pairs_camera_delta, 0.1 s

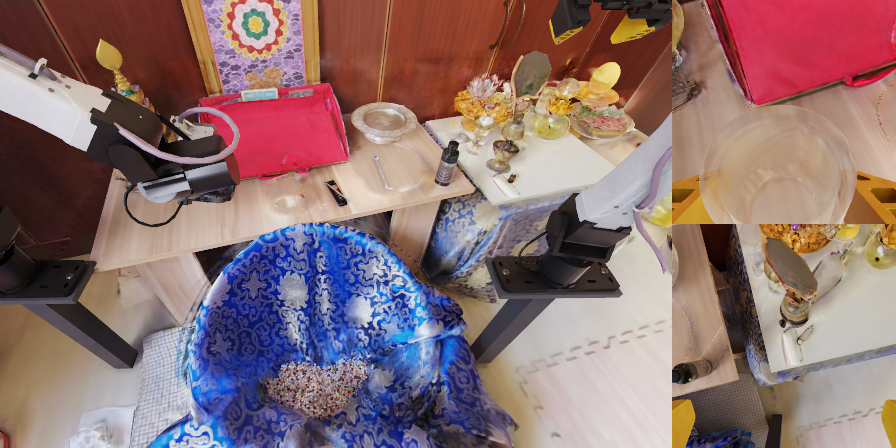R 426 -318 550, -2 24 97, 100 -2 3, 94. L -244 -84 630, -1 -15 99, 100 9 3, 54. Camera 500, 1 -67 -75

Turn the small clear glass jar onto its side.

R: position x=+0 y=+0 z=+0 | L: position x=+14 y=-1 z=-5 rotation rx=-13.5 ry=+2.0 rz=+0.1 grip=-6
